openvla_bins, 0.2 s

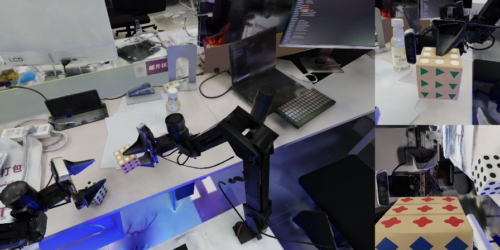R -187 108 694, -91 35 -22, 6 64 77, 57. L -276 140 653, 79 -45 42, 62 57 -55, 88. Camera 750, 1 -66 -75

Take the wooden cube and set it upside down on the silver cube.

126 127 126 120 128 133 46 131 125 130 128 133 133 255
